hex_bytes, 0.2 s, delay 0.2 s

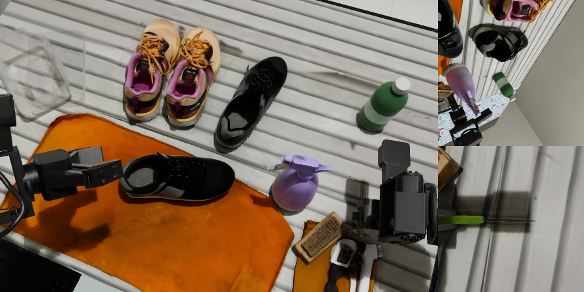R 288 803 117, 0 100 -1, 99 0 -17, 9. L -157 599 195, 86 36 36, 50 -74 -45, 107. Camera 826, 0 94 34, 100 0 0

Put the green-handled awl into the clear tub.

7FF80077E800800800FFF82884E80379E7D2786000
